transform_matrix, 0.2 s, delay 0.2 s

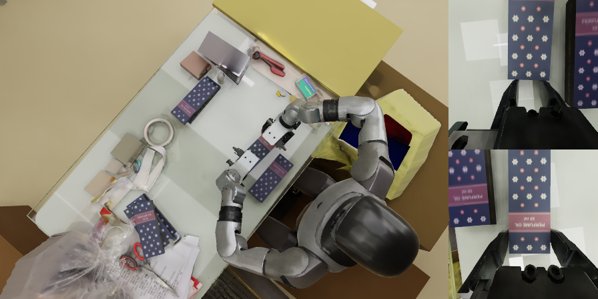R 246 -127 17, 5 46 -89, 99 -12 -1, 61. L 260 16 14, -4 -39 -92, -99 10 0, 30. Camera 239 115 1131, 9 -10 -99, -78 -63 -1
right matrix: 0.104 0.993 0.049 0.246 0.880 -0.115 0.461 -0.127 0.463 -0.005 -0.886 0.017; gripper: 0.061
left matrix: -0.091 -0.995 -0.043 0.260 -0.915 0.101 -0.392 0.016 0.394 0.004 -0.919 0.014; gripper: 0.030

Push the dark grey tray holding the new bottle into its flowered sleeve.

right matrix: 0.100 0.994 0.046 0.245 0.877 -0.110 0.467 -0.125 0.469 -0.006 -0.883 0.017; gripper: 0.058
left matrix: -0.096 -0.994 -0.047 0.263 -0.910 0.107 -0.401 0.039 0.404 0.004 -0.915 0.052; gripper: 0.046
